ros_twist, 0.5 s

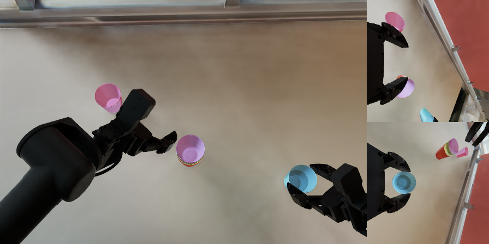R 270 -280 80, 53 37 -77, 57 -82 1, 75. L 416 95 156, 47 -44 -76, -69 -72 0, 99. Camera 161 40 971, 29 -1 -96, -3 -100 0

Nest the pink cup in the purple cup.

right_twist: {linear: {x: 0.010, y: 0.055, z: 0.079}, angular: {x: 0.00, y: 0.00, z: 0.00}}
right_gripper: {position: 0.034}
left_twist: {linear: {x: 0.079, y: 0.112, z: -0.029}, angular: {x: 0.00, y: 0.00, z: 0.27}}
left_gripper: {position: 0.098}
